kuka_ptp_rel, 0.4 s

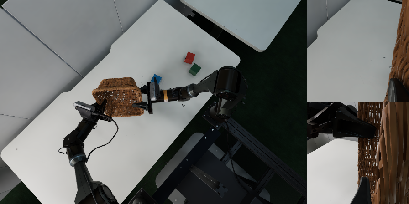R joints 27 102 -29 -21 -63 19, 346 -57 221, 69 71 -11, 67 -69 -26, 62. L joints -9 115 -78 -83 54 109, 446 56 232, 29 -87 -40, -93 -36 10, 12. Camera 154 29 1018, 14 -16 -98, -75 -66 0

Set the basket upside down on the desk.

R: PTP_REL {A1 0.11, A2 0.13, A3 0.16, A4 0.12, A5 -0.32, A6 -0.10}
R: GRIP(20.2)
L: PTP_REL {A1 0.16, A2 -0.02, A3 0.15, A4 -0.36, A5 0.13, A6 0.33}
L: GRIP(43.8)
